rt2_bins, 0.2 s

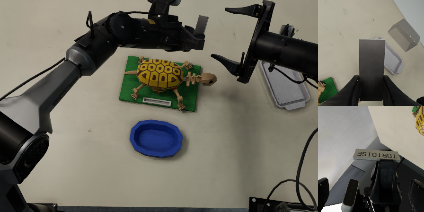R 371 -139 277, 52 78 -35, -77 25 -58, 93. L 391 -80 234, 30 -74 -59, -56 -64 52, 25. Camera 7 -7 865, 33 1 -94, 0 -100 -1

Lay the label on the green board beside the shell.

0 128 128 128 128 128 128 14 128 128 128 129 128 128 216
